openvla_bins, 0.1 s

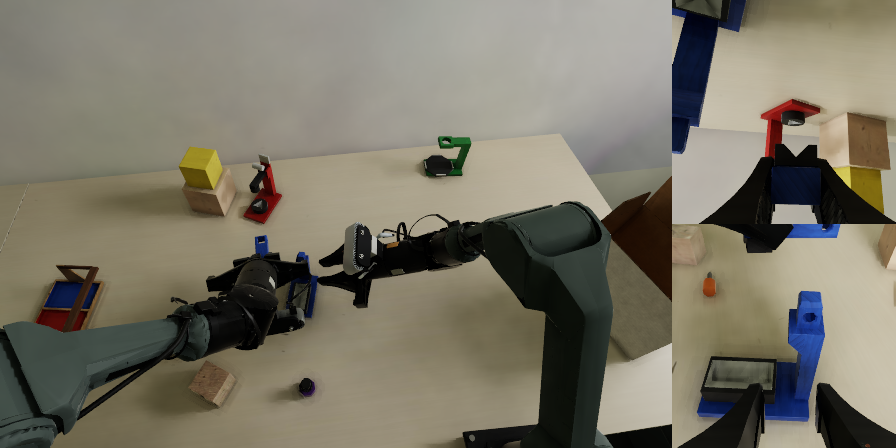R -20 91 737, -87 21 44, 7 -83 56, 33. L -131 66 685, -11 -23 97, -98 16 -7, 22. Camera 723, 0 -57 -82

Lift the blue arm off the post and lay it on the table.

128 128 128 128 128 128 86 122 129 134 125 125 122 20
